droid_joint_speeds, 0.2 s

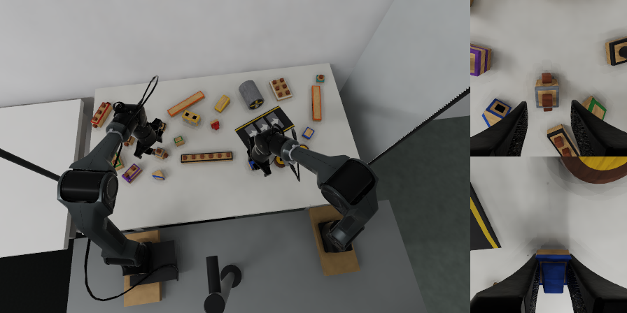R joints 34 105 -62 16 48 95, 270 -85 20, -3 22 -98, -95 -30 -4, 31. L joints -12 106 -74 0 61 -70, 352 255 74, 1 -1 -100, 88 -48 2, 49. Camera -46 -5 908, 37 -2 -93, -9 -100 -2

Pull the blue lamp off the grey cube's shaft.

[-0.02, 0.03, 0.00, 0.03, -0.02, -0.04, 1.00, 0.00, 0.00, 0.00, 0.00, 0.00, 0.00, 0.48]
